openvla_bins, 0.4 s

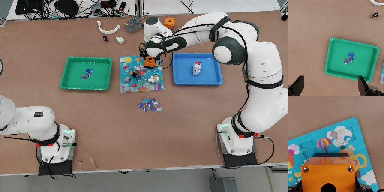R 44 -251 1240, 2 41 91, 97 22 -12, 73. L -505 -440 832, -3 41 91, 99 -12 8, 90. Camera 1076, -1 -41 -91

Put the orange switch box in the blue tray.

139 120 109 128 132 136 172 128 128 128 128 128 128 255
